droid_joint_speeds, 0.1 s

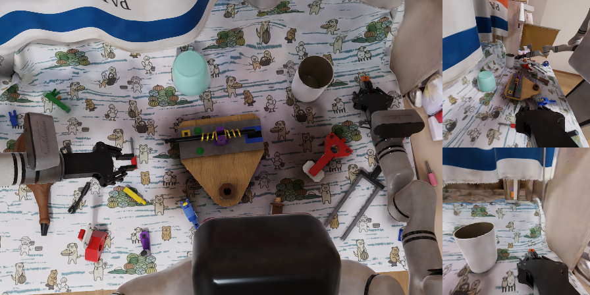R joints -12 114 -98 -73 -53 -6 70, 427 -348 37, 91 -2 -42, -1 -100 2, 5. L joints -4 -76 95 78 67 83 264, 258 211 149, 10 -79 -61, -96 -23 13, 20. Camera 109 28 964, 20 -1 -98, -7 -100 0

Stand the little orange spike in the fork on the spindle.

[0.41, -0.75, -0.35, -0.01, -0.10, -0.29, 0.04, 1.00, 0.00, 0.00, 0.00, 0.00, 0.00, 0.00, 0.00, 0.70]
